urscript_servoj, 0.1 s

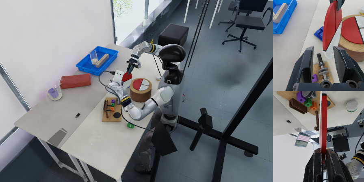R joints -86 -61 43 -4 -109 -63 -46, 293 -17 231, 12 77 -63, -97 23 11, 5. L joints -54 63 -13 -6 -39 37 -71, 304 84 233, 22 -86 -46, -97 -15 -19, 26. Camera -102 813 966, 26 -66 -70, -93 -38 1
servoj([-1.5016, -1.0632, 0.7501, -0.0770, -1.9105, -1.0974, -0.7998]) # right
rq_move(240) # right
servoj([-0.9428, 1.0997, -0.2289, -0.0992, -0.6829, 0.6531, -1.2428]) # left
rq_move(175) # left

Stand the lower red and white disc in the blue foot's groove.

servoj([-1.7671, -1.0684, 1.1411, 0.0024, -1.9613, -0.8484, -0.9010]) # right
rq_move(255) # right
rq_move(173) # left
